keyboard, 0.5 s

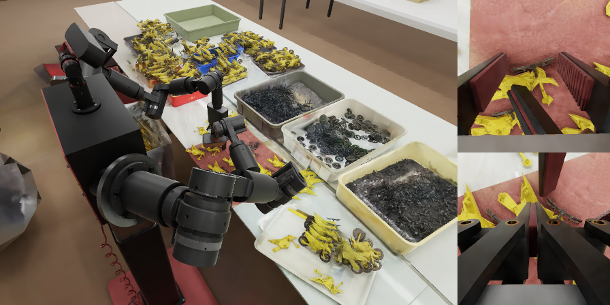R -78 926 1017, -12 78 61, 98 0 19, 0. L -43 933 1037, 1 100 0, 74 -1 -67, 58. Camera 956, 0 69 73, 100 -1 0

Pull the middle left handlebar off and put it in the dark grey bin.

L> r3 x20
